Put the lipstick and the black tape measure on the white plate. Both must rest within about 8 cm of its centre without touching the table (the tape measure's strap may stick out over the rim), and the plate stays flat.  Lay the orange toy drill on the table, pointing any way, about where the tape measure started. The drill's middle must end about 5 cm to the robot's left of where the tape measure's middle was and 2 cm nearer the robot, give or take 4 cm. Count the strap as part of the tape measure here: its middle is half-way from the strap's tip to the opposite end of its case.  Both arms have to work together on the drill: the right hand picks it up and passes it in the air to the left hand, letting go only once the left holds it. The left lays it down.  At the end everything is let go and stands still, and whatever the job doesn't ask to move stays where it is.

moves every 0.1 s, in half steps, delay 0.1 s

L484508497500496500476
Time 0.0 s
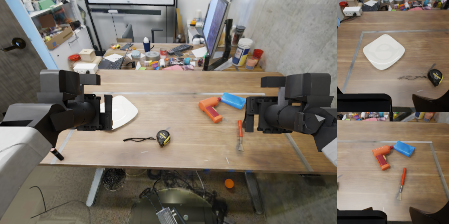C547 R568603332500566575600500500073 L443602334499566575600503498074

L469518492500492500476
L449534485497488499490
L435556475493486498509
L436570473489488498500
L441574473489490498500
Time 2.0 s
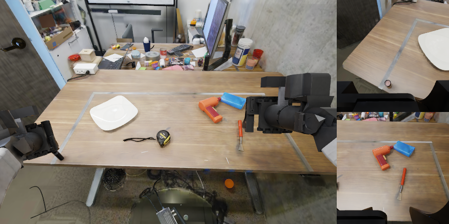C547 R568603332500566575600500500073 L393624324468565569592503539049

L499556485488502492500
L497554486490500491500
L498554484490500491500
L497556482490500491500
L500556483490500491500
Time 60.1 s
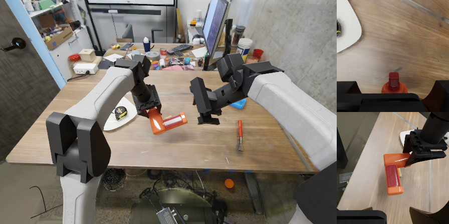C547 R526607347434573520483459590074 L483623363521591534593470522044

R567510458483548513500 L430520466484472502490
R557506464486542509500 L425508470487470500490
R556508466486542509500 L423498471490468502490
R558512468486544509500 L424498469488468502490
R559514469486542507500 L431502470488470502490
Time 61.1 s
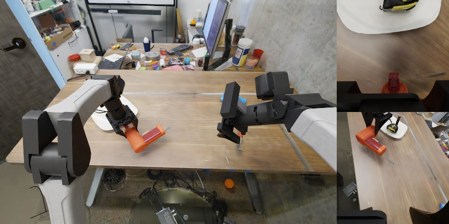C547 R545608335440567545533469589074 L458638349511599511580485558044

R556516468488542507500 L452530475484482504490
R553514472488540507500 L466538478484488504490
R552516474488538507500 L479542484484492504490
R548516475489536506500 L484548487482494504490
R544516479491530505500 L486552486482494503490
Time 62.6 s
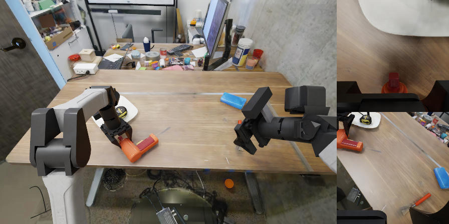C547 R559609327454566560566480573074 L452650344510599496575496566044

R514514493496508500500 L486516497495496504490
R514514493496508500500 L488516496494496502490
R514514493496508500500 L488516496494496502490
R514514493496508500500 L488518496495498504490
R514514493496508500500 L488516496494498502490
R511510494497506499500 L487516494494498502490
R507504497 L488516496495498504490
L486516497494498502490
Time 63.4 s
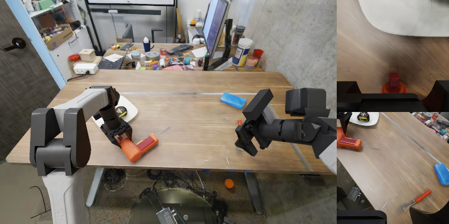C547 R560611326456567560568481571074 L452650344510599496575496566044

L486516497494498502490
L488516496495498504490
L488516496495498504490
L488516496494498502490
L488516496494498502490
L488516496494498502490
L488516496494498502490
L488516496495498504490
L489516498495498504490
L490514497
L490514497
L490514497
L491514499
L490514497
L493512498
L493512498
L493512498496500501531
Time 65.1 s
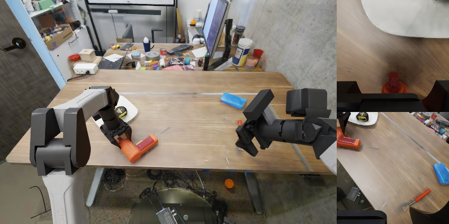C547 R561611326456567560568481571074 L452650344510599495574496567044

L493512498496500501531
L493512498497500503529
L494506500499500503508
L496502500
L496502501
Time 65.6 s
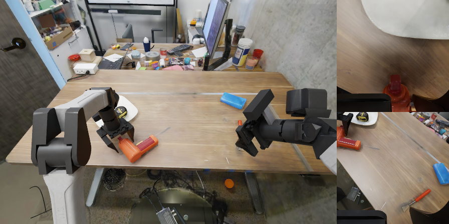C547 R561611326456567560568481571074 L451652344510599493574497567074

L496502500
L496502500
L496502500
L496502500
L496500500
L496486501505500502500
L497472503510500503500
L496436506520500503500
L496400508531500503500
L497366514542500504500
L496352518546500504500
L497380514537500503500
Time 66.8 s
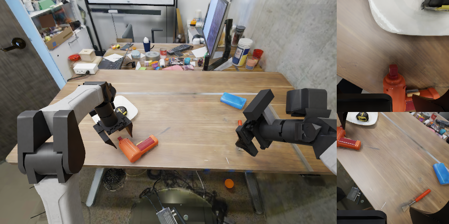C547 R561611326456567560568481571074 L451640344509599505574490567074

L497410510529500502500
L497442510520500503500
L497454510516500503500
L497458510514500503500
L497460510514500503500
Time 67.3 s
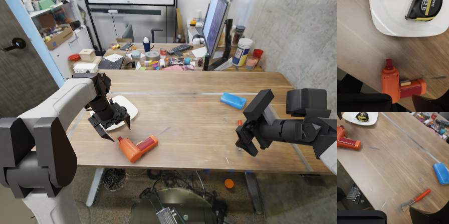C547 R561611326456567560568481571074 L451631345509599514574484565074

L497460510513500501500
L497458510513500501500
L497458510513500501500
L497460510514500503500
L498460511516500503500
L498460511516500503500
L497460510513500501500
L497460510513500501500
L498460511515500501500
L498460511516500503500
L497460510514500503500
L497460510514500503500
L498460511515500501500
L498460511515500501500
L498460511515500501500
L497460510514500503500
L497460510514500503500
L497462510513500501500
L497468510511500502500
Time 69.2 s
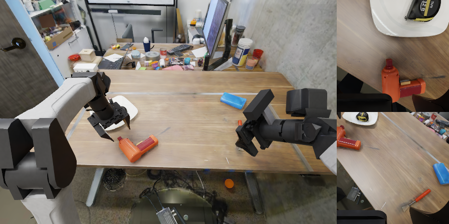C547 R561611326456567560568481571074 L451630345509598515574483565074

L497470510511500502500
L497470510511500502500
L499470509511500502500
L499470509511500502500
L497470510511500502500
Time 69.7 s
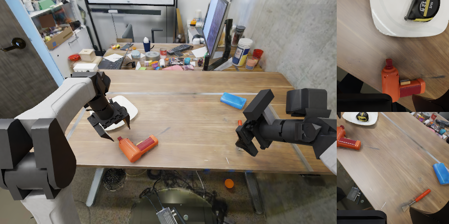C547 R561611326456567560568481571074 L451630345509598515574483565074

L499470509511500502500
L499470509511500502500
L499470509511500500500
L499470509511500500500
L499470509511500502500
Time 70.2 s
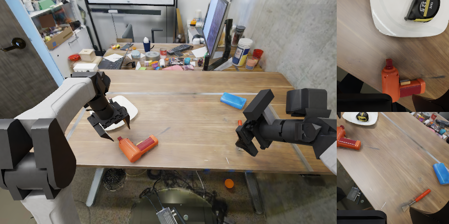C547 R561611326456567560568481571074 L451630345509598515574483565074

L497470510511500502500
L497470510511500502500
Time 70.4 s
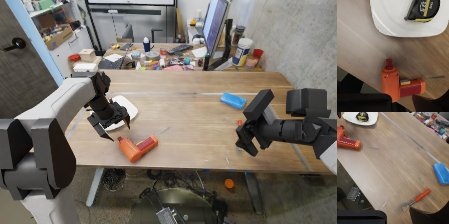C547 R561611326456567560568481571074 L451630345509598515574483565074

done
